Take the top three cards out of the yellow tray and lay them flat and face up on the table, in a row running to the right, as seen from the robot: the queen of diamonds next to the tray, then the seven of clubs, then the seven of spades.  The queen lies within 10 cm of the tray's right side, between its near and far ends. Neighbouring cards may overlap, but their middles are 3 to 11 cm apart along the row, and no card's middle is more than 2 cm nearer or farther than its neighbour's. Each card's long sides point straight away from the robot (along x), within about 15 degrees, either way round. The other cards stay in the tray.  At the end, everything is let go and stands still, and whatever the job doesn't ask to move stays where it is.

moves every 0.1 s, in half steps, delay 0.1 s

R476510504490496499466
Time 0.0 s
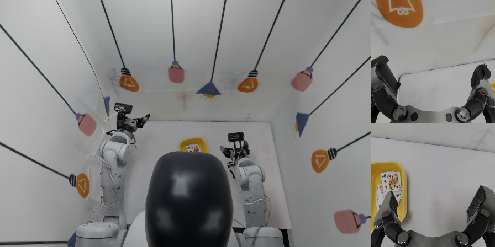C562 R559756360490557581599500513121e573751238 L442722390518528594598501481120e424746264

R451520508480492498466
R411532519468488497477
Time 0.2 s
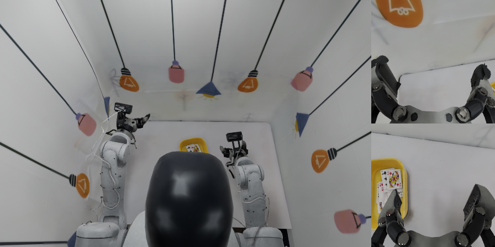C562 R555759360488564576599500516092e573752243 L442722390518528594598501481120e424746264

R386546524457484494494
R374552529457482494500
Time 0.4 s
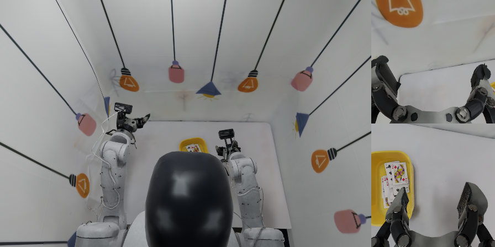C562 R544765362486576563598501520087e569751253 L442722390518528594598501481120e424746264

R378554530459482495500e494466627
R382564526461484495500e523450627
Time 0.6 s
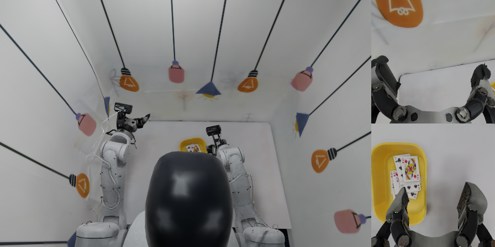C562 R530771364482585550596505526086e568748266 L442722390518528594598501481120e424746264

R398570527465484491500
R423558520473488492500
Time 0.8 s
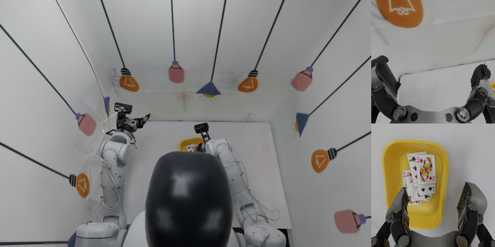C562 R520779366483591538595505531086e567744277 L442722390518528594598501481120e424746264

R439540513482492496500
R468520507492496499500e489480531
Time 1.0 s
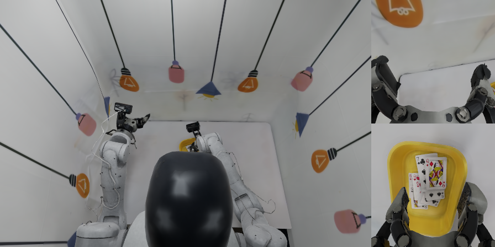C562 R514783368484594531594506533086e564741282 L442722390518528594598501481120e424746264

R486506503e505490516
R506500503
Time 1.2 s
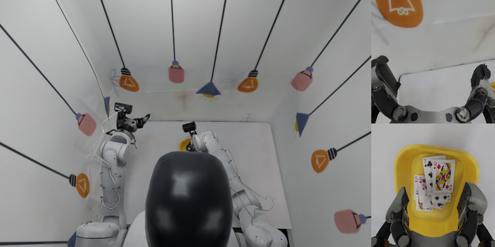C562 R511784368483594530594507534086e563740284 L442722390518528594598501481120e424746264

R504500502
hold
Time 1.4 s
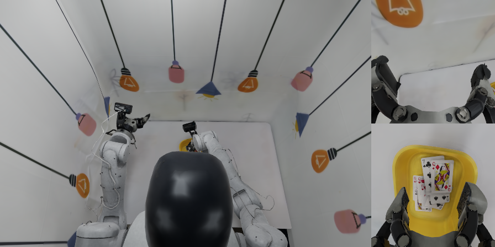C562 R512784368483594530594507534086e563740285 L442722390518528594598501481120e424746264

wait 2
R500528502498500498500
R499558506496498498500
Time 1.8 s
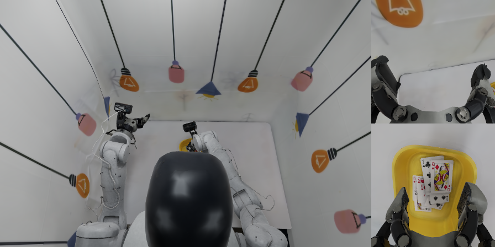C562 R512785369483594530594506533086e563740285 L442722390518528594598501481120e424746264

R496582502494496499500
R496592498496496498500e494500500
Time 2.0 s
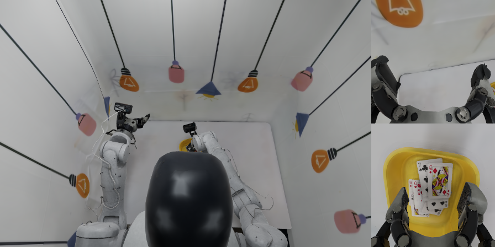C562 R512795370483594528594506535086e562740285 L442722390518528594598501481120e424746264

R498568494e500498502
R503540494
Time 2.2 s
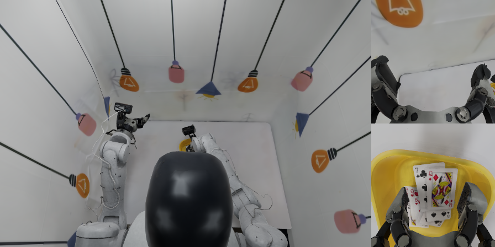C562 R511801369484595527593506535086e562740285 L442722390518528594598501481120e424746264

R502512502
R498504500
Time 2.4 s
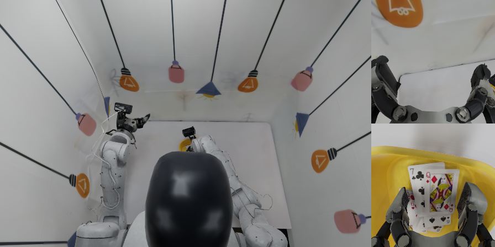C562 R512803369484595527593506535086e562740285 L442722390518528594598501481120e424746264

hold
R496500498
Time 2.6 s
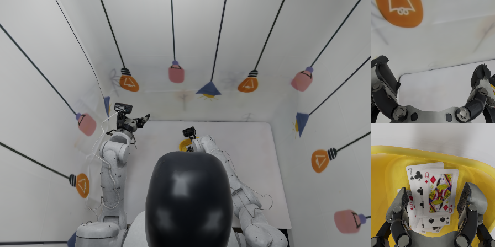C562 R512803369484595527594505535086e562740285 L442722390518528594598501481120e424746264

R496500498
R496500498
R496500498
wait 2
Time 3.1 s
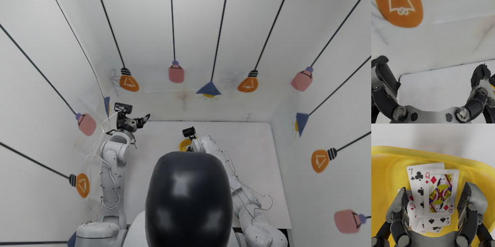C562 R512803369484595527593506535086e562740285 L442722390518528594598501481120e424746264

hold
hold
R492492497498504504476
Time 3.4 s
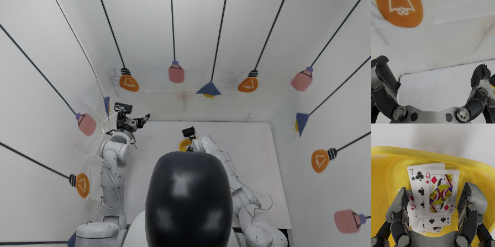C562 R511803369484595527593506535082e562740285 L442722390518528594598501481120e424746264

R486484495497508508476
R490486499499506506486
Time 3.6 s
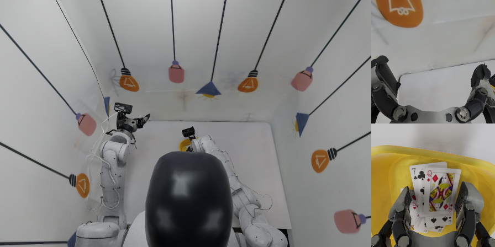C562 R510801368482595526594509533065e561740285 L442722390518528594598501481120e424746264

R500496502
hold
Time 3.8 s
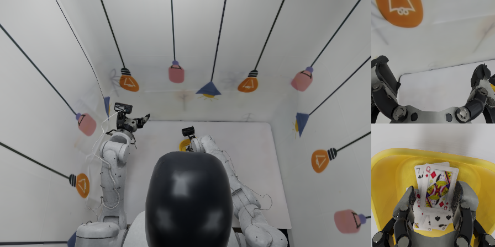C562 R509801369481595527594509533063e561740284 L442722390518528594598501481120e424746264

hold
hold
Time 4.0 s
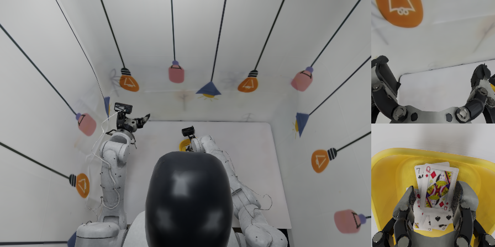C562 R510801369481595527594510532063e561740284 L442722390518528594598501481120e424746264

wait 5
R500502500
hold
hold
hold
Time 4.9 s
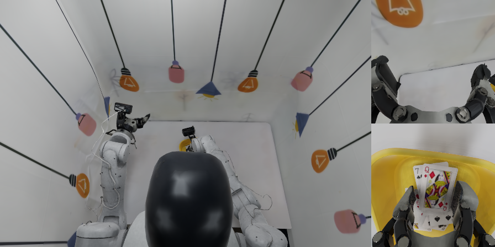C562 R510801369481595527594510532063e561740284 L442722390518528594598501481120e424746264

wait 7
R500500500500500500484
R500500500500500500484
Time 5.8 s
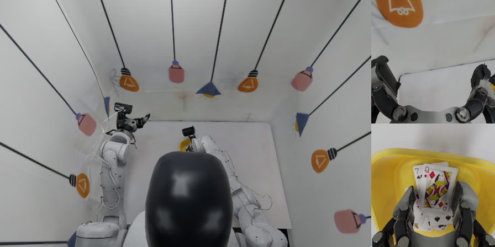C562 R510801369481595527594510532057e561740284 L442722390518528594598501481120e424746264

R500500500500500500491
R500500500500500500494
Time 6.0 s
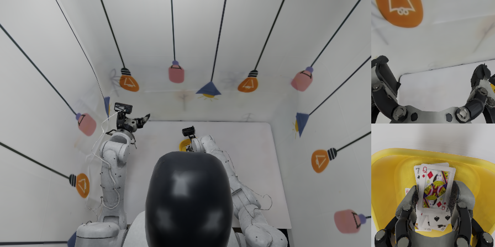C562 R510801369481595527594510532054e561740284 L442722390518528594598501481120e424746264

R500500500500500500494
R500500500500500500495
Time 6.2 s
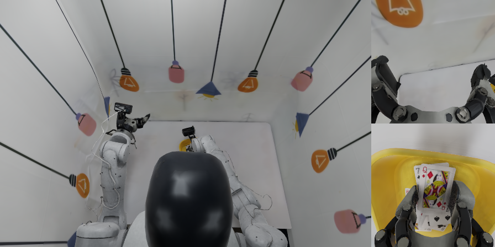C562 R510801369481595527594510532054e561740284 L442722390518528594598501481120e424746264

R500484498500500500505
R498468496
R500438498
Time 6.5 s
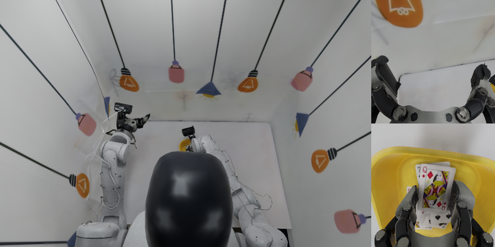C562 R509798368481595526594510532054e562740284 L442722390518528594598501481120e424746264

R502418498
R500424504e528478524
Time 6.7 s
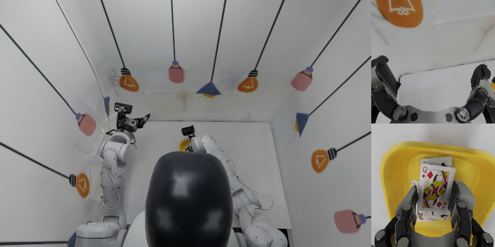C562 R509789367481595526594511532054e564739286 L442722390518528594598501481120e424746264

R502444506e530476526
R508474503
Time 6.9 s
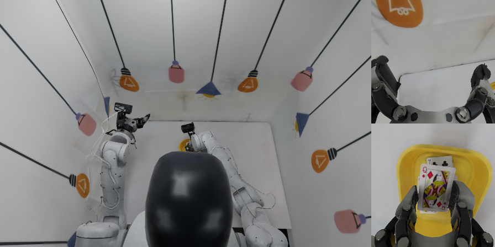C562 R509785367481595526594510532054e565738287 L442722390518528594598501481120e424746264

R502490504
hold
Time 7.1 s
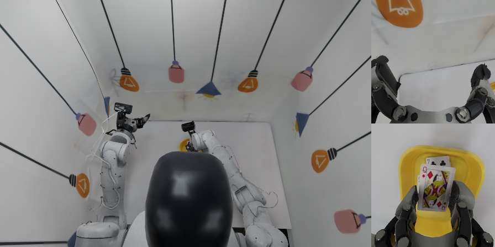C562 R509784367481595527594510532054e566737288 L442722390518528594598501481120e424746264

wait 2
R526498494502502496500
R547498488503506494500
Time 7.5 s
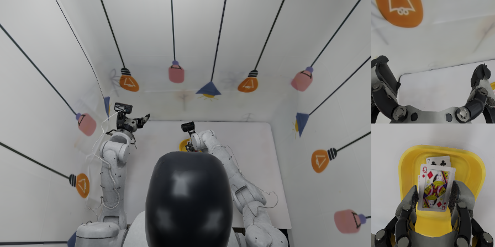C562 R510783367482595527594509532054e568737287 L442722390518528594598501481120e424746264

R587502479509512489500
R614504470513518487500e599498456
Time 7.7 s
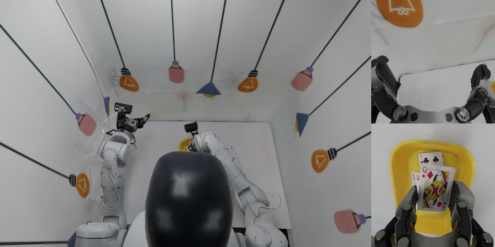C562 R518783365486594531596505528054e574737284 L442722390518528594598501481120e424746264

R630504465513520485500e612488449
R629502463513516483500
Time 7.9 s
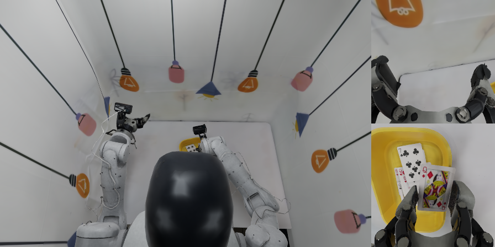C562 R531783362494593536598499520054e584737280 L442722390518528594598501481120e424746264

R612530467513514487500
R600556470511516489500
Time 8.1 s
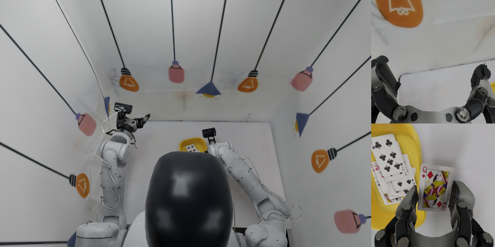C562 R543785360500591541599493515054e591737273 L442722390518528594598501481120e424746264

R560584475503510494500e528504455
R521598488e500510478
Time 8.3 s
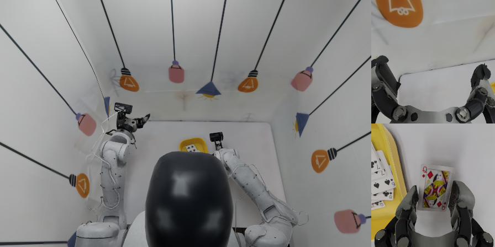C562 R550795358504590544599490510054e595737268 L442722390518528594598501481120e424746264

R505574494
R499546490
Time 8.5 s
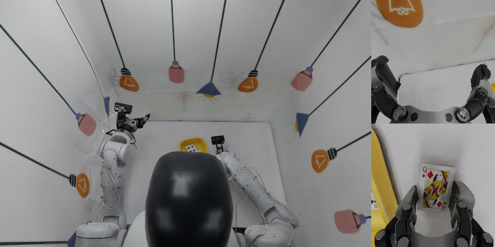C562 R551801357505590543599490510054e595738267 L442722390518528594598501481120e424746264

R496518498
R496508496
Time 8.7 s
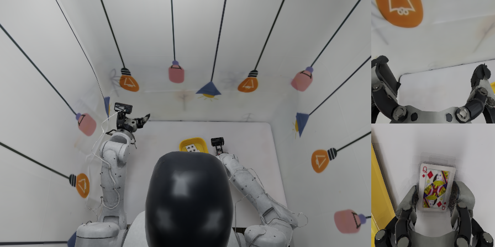C562 R551803357505590543599490510054e594738266 L442722390518528594598501481120e424746264

R496502498
R498502498
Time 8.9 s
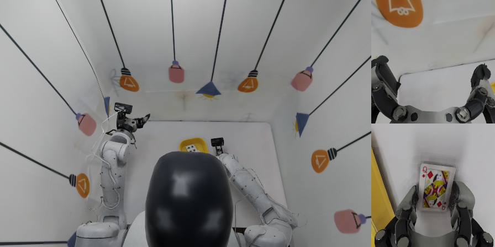C562 R551803357504590543599490510054e594739266 L442722390518528594598501481120e424746264

R496502498
R498502498
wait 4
R500496500500500500514
R500492500500500500511
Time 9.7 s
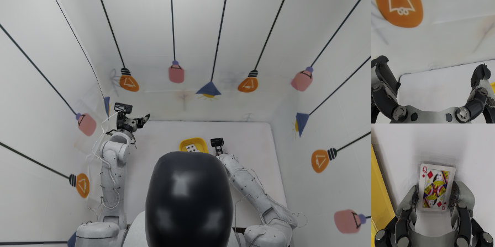C562 R550803357504590543599490511057e594739266 L442722390518528594598501481120e424746264

R500474500500500500507
R502460502
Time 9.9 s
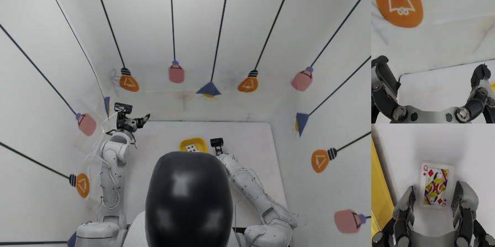C562 R550802356504591542599491511064e594738267 L442722390518528594598501481120e424746264

R501420508
R497390510
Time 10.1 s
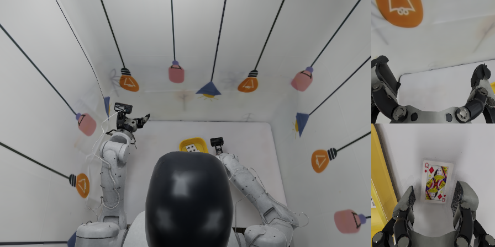C562 R550796355504591540599491511064e596737268 L442722390518528594598501481120e424746264

R456404528500490504500
R417436537497480510500e479478566
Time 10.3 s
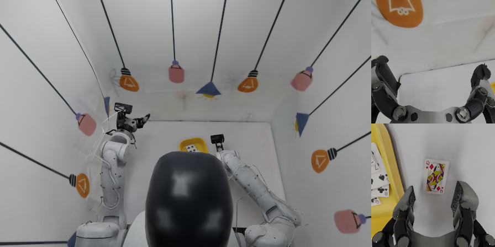C562 R547786357502591541599491513064e595735272 L442722390518528594598501481120e424746264

R387472536493474515500e458484572
R385492540493474515500
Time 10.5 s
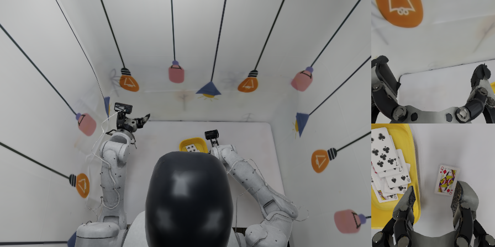C562 R535783360493592538597497523064e591733279 L442722390518528594598501481120e424746264

R381504538491474515500
R383504538491474515500
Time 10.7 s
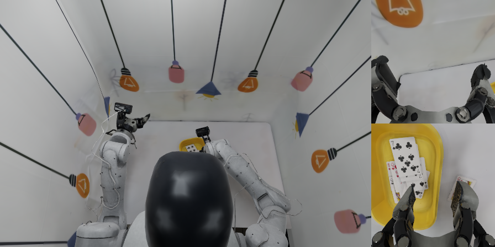C562 R523784363485593533594504533064e584733284 L442722390518528594598501481120e424746264

R410500530493482511500e448482550
R438500521497488506500e467478539
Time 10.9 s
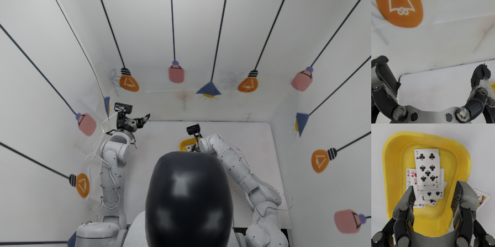C562 R512784366477593529591510540064e579732289 L442722390518528594598501481120e424746264

R475498516500494502500
R493498507
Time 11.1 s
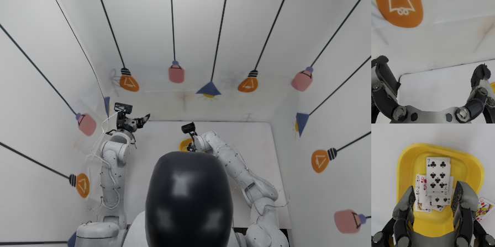C562 R509785367476593528590511542064e576731292 L442722390518528594598501481120e424746264

R502498504
R500496502
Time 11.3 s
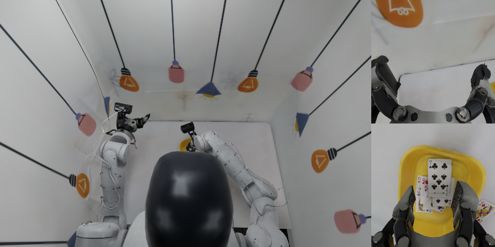C562 R509784368476593528590511542064e576731292 L442722390518528594598501481120e424746264

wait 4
R502526502498502498500
R504554504494504497500
R504578500494504495500
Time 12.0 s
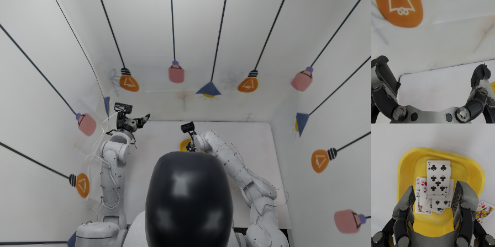C562 R509789369477593527591511540064e575731292 L442722390518528594598501481120e424746264

R502586496
R501564492
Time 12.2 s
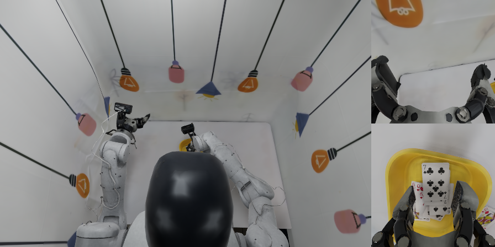C562 R509797369478594527591510540064e573732292 L442722390518528594598501481120e424746264

R501540494
R498516498
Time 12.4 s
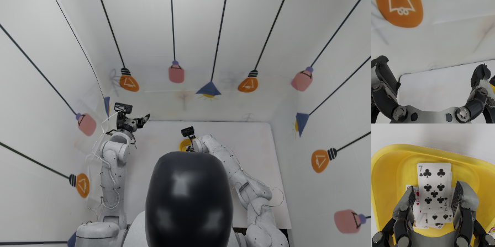C562 R510801369479594526591510539064e572733291 L442722390518528594598501481120e424746264

R498508496
R500504496
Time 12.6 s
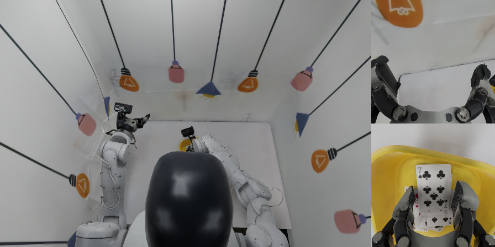C562 R510801368479594526591510539064e571733291 L442722390518528594598501481120e424746264

hold
hold
hold
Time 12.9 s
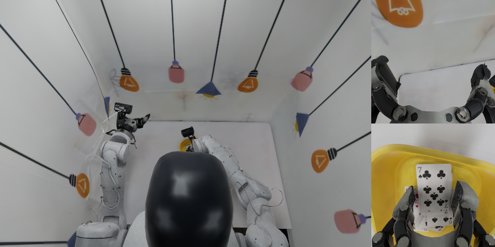C562 R510801368479594526591510539064e571733291 L442722390518528594598501481120e424746264

hold
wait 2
R500500500500500500484
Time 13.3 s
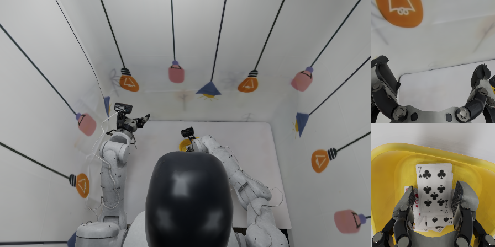C562 R509802368479594526591510539061e571733291 L442722390518528594598501481120e424746264

R500500500500500500484
R500500500500500500490
